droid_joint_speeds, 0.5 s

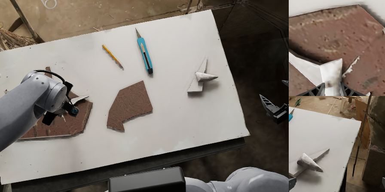R joints 5 50 -32 -120 50 7 34, 246 -405 220, 75 30 -59, 37 -93 1, 78. L joints 40 -28 -12 -110 24 14 -74, 323 233 85, 2 3 -100, -81 59 0, 13. Camera 95 -1 1118, 21 -3 -98, -16 -99 0

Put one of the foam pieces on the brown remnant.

[0.00, 0.00, 0.00, 0.00, 0.00, 0.00, 0.00, 0.00, -0.16, -0.45, 0.29, -0.27, 0.00, 1.03, -0.14, 0.88]
